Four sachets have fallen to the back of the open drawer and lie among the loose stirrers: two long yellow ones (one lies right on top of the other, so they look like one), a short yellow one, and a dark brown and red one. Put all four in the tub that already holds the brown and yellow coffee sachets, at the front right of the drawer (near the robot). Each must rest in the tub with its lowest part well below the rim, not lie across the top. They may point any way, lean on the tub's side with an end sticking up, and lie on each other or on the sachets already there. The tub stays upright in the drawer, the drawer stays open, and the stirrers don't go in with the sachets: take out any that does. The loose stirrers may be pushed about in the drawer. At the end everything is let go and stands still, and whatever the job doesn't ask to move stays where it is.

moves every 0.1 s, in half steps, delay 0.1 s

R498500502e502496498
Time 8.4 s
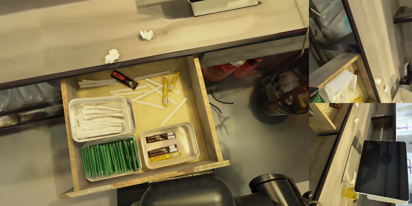C579 R634646294437529573576501565105e631679203 L376649242529559576594496467105e403657150

R489498509498498494500e508488495
R477496516497496488500e519474489
R460494525497492482500e527460486
R443498532496490478500e531446484
R427506538492486477500e537434487
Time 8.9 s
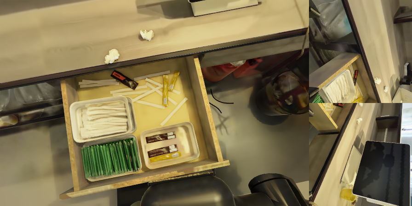C579 R629644298438534571574495567105e635673202 L376649242529559576594496467105e403657150

R406518541490482479500e539424493
R388530539489480481500e538418499
R373546532485478483500e536414507
R362562523481478488500e532414521
R353576510478478494500e526416530
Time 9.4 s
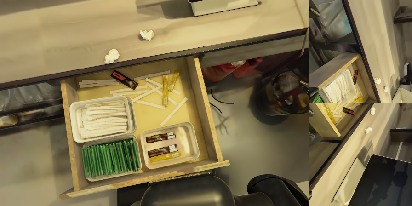C579 R603648308435548559563489577105e644655202 L376649242529559576594496467105e403657150

R350588494474480498500e521422540
R351598476470482502500e516430549
R359602461467486505500e510442555
R372602448463490505500e505454557
R387596439461494505500e501464558
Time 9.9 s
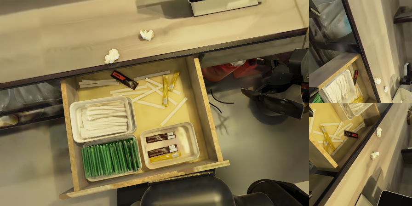C579 R567668306427557539552508585105e648639212 L376649242529559576594496467105e403657150

R403586434463496505500e498474554
R421576433468498503500e496484546
R439562441472498502500e495492540
R454546452478498502500e496496530
R472528470486500501500e497498518
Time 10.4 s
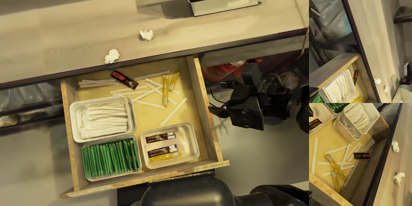C579 R547685292425562523551532580105e647633224 L376649242529559576594496467105e403657150

R489514485494500500500e500498506
R496504494
hold
hold
hold
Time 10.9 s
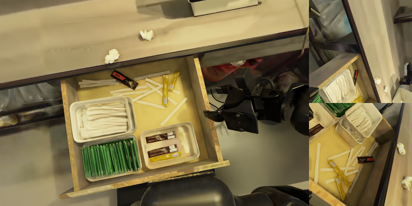C579 R544688289425563520551536579105e647633227 L376649242529559576594496467105e403657150

R494500504e500500506
R477498514500502504500e496500524
R452494526499506510500e490502547
R433498539497512512500e482504569
R418504546493516511500e473504590
R408514551487520509500e459506605
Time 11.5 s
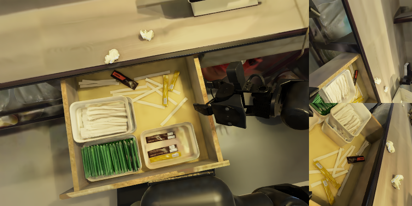C579 R534686296423558525554539575105e644633237 L376649242529559576594496467105e403657150

R403530552484526505500e445506614
R405546555480530498500e430504619
R414568547477534490500e414504617
R429588540475538482500e401504610
R446606526476538472500e391506602
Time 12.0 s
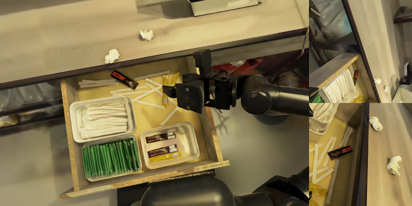C579 R512697311432564537572548549105e627635264 L376649242529559576594496467105e403657150

R465616511477540464500e382506589
R484616499479538458500e380506575
R503610486482536454500e381506561
R517592483488532455500e388504545
R524574480491526457500e401504532
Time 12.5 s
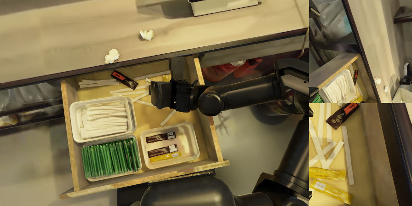C579 R508724312473587540596524511105e600636284 L376649242529559576594496467105e403657150

R526554482495522463500e416504521
R521536486498518472500e437502513
R515520491499510484500e461502507
R506510496498502494500e486500503
R504504500
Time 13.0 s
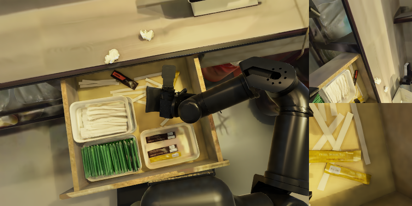C579 R513734308501592539600501495105e584637288 L376649242529559576594496467105e403657150

hold
hold
hold
R502502500500500500479
R502504498498500500479
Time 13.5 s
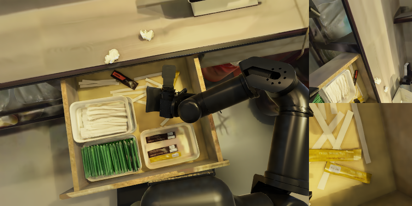C579 R513734308502592539600500495103e584637288 L376649242529559576594496467105e403657150

R500504496498498500483
R500504496498498500495
R500504496498500500480
R502506496496500500480
R500506496496498500485
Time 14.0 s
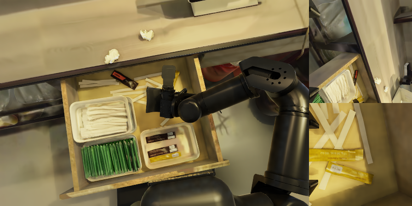C579 R513735307502593537600500496074e584637288 L376649242529559576594496467105e403657150

R500504496498498500495
R500504496498500502479
R500506496498500502479
R500508494496498500485
R498506494
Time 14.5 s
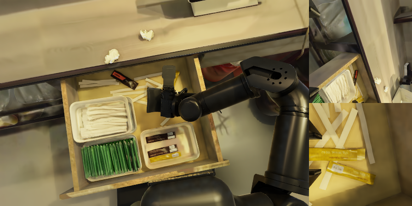C579 R513736307501594535600500497046e584637288 L376649242529559576594496467105e403657150

R498506498
R498506498
R498508498
R500508498
R500508498
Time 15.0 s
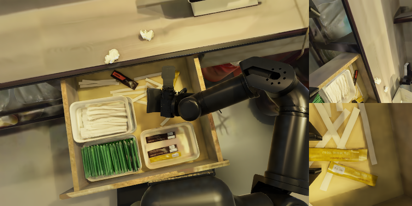C579 R513737306501594534600499498044e584638288 L376649242529559576594496467105e403657150

R500508498
R500510498
R500510498
R500510498
R500508498
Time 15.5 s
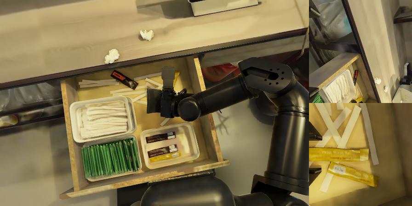C579 R513739306501594534600499498044e583639288 L376649242529559576594496467105e403657150

R500508498
R500500500
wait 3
R500498500500500500493
R500494500500500500493
R500494500500500500460
R500496500500500500461
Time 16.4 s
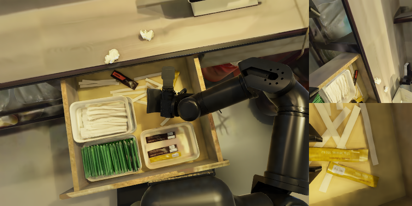C579 R513739306501594535600500498033e583639288 L376649242529559576594496467105e403657150

R498498500500500500473
R498500498500500500481
R500500498500500500481
R500500498500500500481
R501472488500494500490
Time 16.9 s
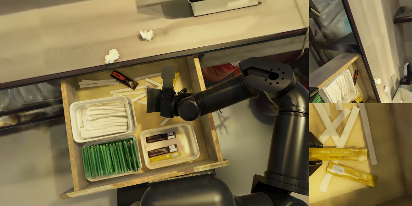C579 R513738307501594535600499498019e584637288 L376649242529559576594496467105e403657150

R502442478500486500490
R505420468502476502490
R505412460502470502490
R508420450502466500490
R508428450504464500490
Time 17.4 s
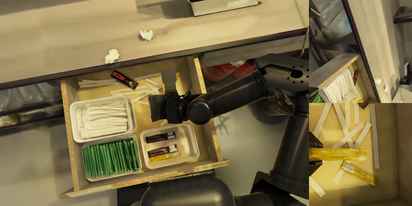C579 R514724298495594533599500516019e591628287 L376649242529559576594496467105e403657150

R506458472502480500490
R502482494502494502490
R500496504
hold
hold
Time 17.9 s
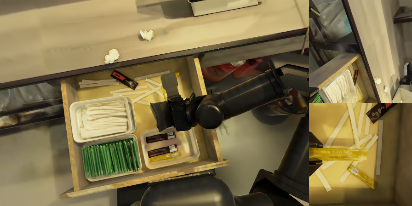C579 R515717292491594533596500528019e595622285 L376649242529559576594496467105e403657150

hold
R494498502502496502490e498498500
R480494494506484504490e496492500
R465488483509466511490e494484500
R452484468511450515490e494476498
R454484452511438513490e492470495
R461488435511428511490e490464495
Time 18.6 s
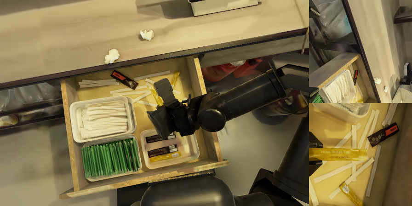C579 R507715288472590534584506553019e594619285 L376649242529559576594496467105e403657150

R476494420509422507490e491460493
R499502412508420501490e491460491
R523510412507420493490e491458489
R547518417505424486490e491460489
R564520433503432482490e493462487
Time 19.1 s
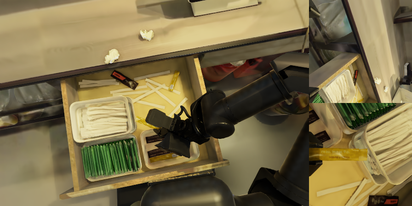C579 R505715267453588511529503596019e592610283 L376649242529559576594496467105e403657150

R572520450504442480490e495466488
R569518465503454482490e495470490
R556514478503466484490e495478492
R537508491503480490490e496486496
R514502497502492496490e498494498
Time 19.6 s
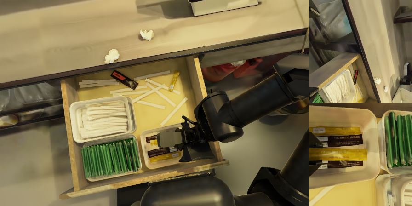C579 R520719256465594495486500599019e591603281 L376649242529559576594496467105e403657150

R504502498
hold
hold
hold
R498512498
R500524498
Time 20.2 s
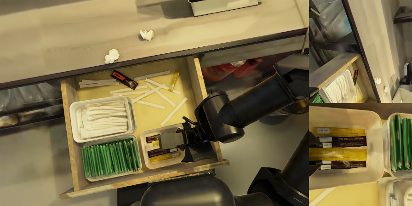C579 R521720256466594495484499599019e591603281 L376649242529559576594496467105e403657150

R500530498
R502532498
R500532498
R500528498
R502528498
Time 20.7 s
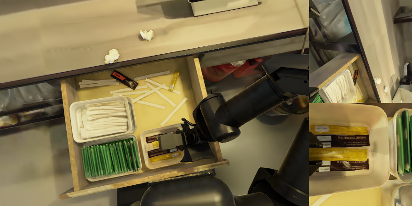C579 R521727256466594495484499599019e588608283 L376649242529559576594496467105e403657150

R502530500
R502534500
R500534498
R502532498
R502528498
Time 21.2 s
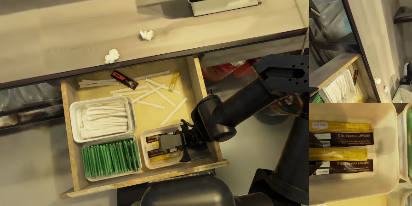C579 R521734256466594495484499599019e586614286 L376649242529559576594496467105e403657150

R502516500498500500518
R500504498498500500518
R500496500500502500516
R498494502500502500505
R506466502
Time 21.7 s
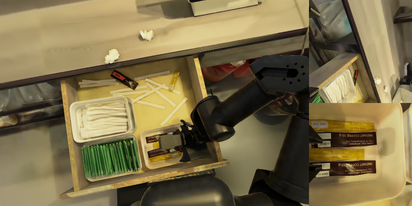C579 R522736255467594495484500599035e587615286 L376649242529559576594496467105e403657150

R512438505
R525414510502500502506
R535406513504500502506
R525440512
R507478509
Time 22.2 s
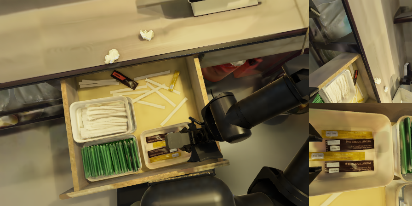C579 R527720256466594494484500599041e596603279 L376649242529559576594496467105e403657150

hold
hold
hold
R496500502500502500500e498500500
R477498508500508506500e494504504
R452494518499516514500e489510509
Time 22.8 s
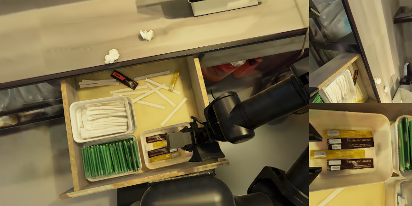C579 R527719257465594496486500599041e597602278 L376649242529559576594496467105e403657150

R431492529498526520500e485518513
R416490543500536524500e480526518
R407488559500546526500e476532522
R406488577500554526500e472538524
R410488595502562526500e470542524
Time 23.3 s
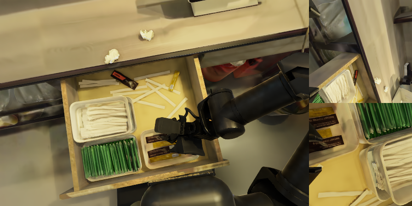C579 R508716268449585510518499598041e593606281 L376649242529559576594496467105e403657150

R423490612502570524500e468548524
R446496620500576520500e468550522
R470502626501582516500e468552520
R496512624499584512500e466556517
R521522612495586508500e469556516
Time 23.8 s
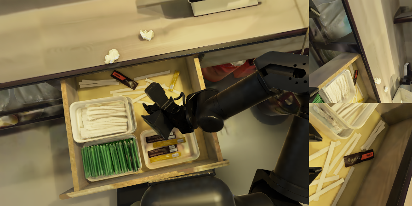C579 R496714298455576547576505565041e586618286 L376649242529559576594496467105e403657150

R544532596494584504500e469556512
R558538575494582500500e471554510
R570542552492576495500e473552506
R570542528488568495500e478548504
R565538513489560493500e480540502
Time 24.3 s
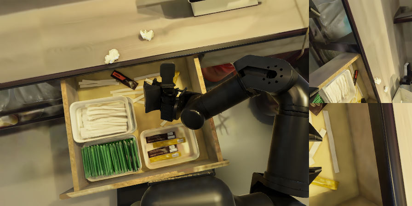C579 R510722319497579562600505498041e579630289 L376649242529559576594496467105e403657150

R554532502491550493500e482534501
R539524495494536496500e486526501
R521516494496520498500e492518499
R506508496498508500500e498508500
hold
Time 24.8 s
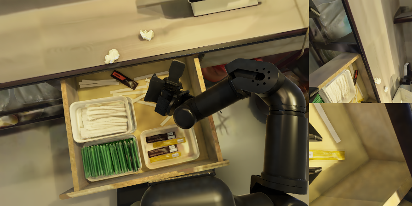C579 R521728319520582554594499465041e576636289 L376649242529559576594496467105e403657150

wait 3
R500502500
R500506500
R500506500
R500508500
R500508500
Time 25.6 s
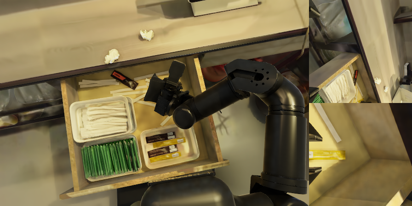C579 R521729319521582554593500464041e575637289 L376649242529559576594496467105e403657150

R500508500
R502508500
R502508500
R502508500e492496501
R502506500e492496501
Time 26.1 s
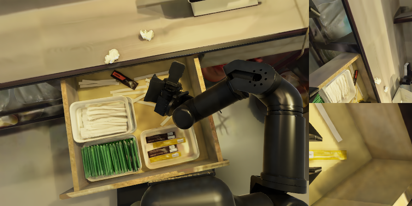C579 R521731319521582553593500464041e575638289 L376649242529559576594496467105e403657150

R502504502
hold
R502504502
R502506500
R502508500
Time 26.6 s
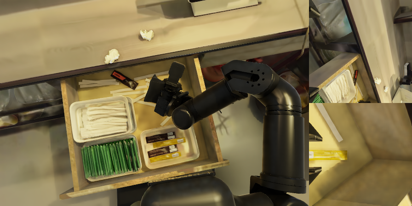C579 R521731319521582553593500464041e574638289 L376649242529559576594496467105e403657150

R502508500
R502508500
R502508500
R500508500
R500508500
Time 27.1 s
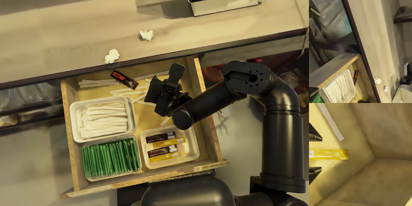C579 R522733319521582553593500464041e574639289 L376649242529559576594496467105e403657150

R500506500
R502506500
R502508500
R502506500
R502506500
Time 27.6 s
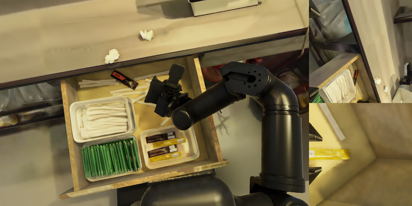C579 R522735318521582553593500464041e573640289 L376649242529559576594496467105e403657150

R500506502
R500506502
R500506500
R500508500
R502508500
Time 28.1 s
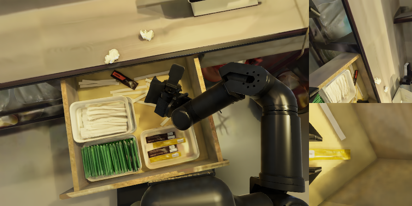C579 R522736319521582553593500464041e573641289 L376649242529559576594496467105e403657150

R502508500
R502508500
R500508502
R500508502
R500508500
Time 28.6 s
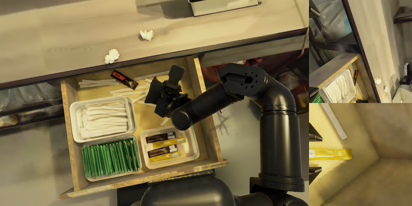C579 R522738319521582553593500464041e573642289 L376649242529559576594496467105e403657150

R500508500
R500508500e508514499
R502510498e508516499
R500500500
R500500500500500500500
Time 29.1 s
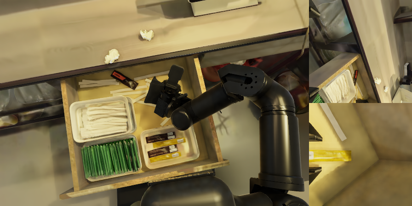C579 R521738319520581554593500464041e573644288 L376649242529559576594496467105e403657150

hold
hold
R500500500500500500494
R500498500500500500494
R500498500500500500460
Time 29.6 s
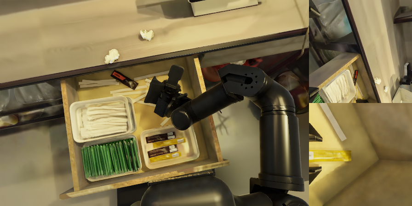C579 R521738319520582554593501464039e573644288 L376649242529559576594496467105e403657150

R502498500500500500462
R502500498500500500474
R502500498500500500481
R500500498500500500481
R500500498500500500481
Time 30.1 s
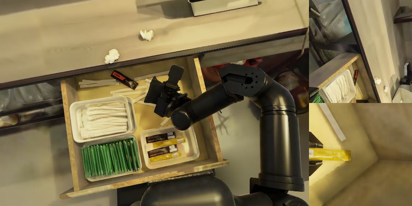C579 R521738319520581554593501464019e574643288 L376649242529559576594496467105e403657150

R499474486496494500490
R498450472490488499490
R495432459486482501490
R490426447484478503490
R491432439480474502490
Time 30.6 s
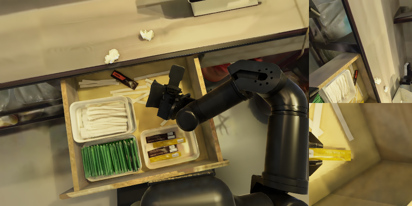C579 R521730312516586549596497473019e579636289 L376649242529559576594496467105e403657150

R491438439480474502490
R492460469490486503490e520456496
R493480493e500476498
R498492506
R500498502
